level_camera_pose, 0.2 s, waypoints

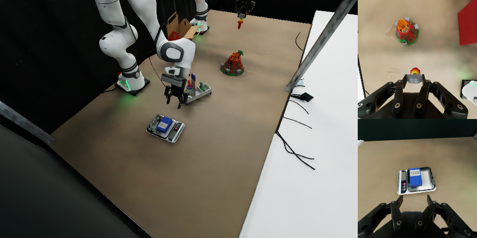R -72 660 599, -30 83 -47, -83 1 55, 76. L 452 473 1322, 0 100 0, -84 0 54, 49. Camera 771, -5 80 60, 100 6 0
R482665400470583453417501555076 L613618580500600500416500554049

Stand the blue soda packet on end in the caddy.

R479668397468578446414501551076 L613618580500600500415500553008
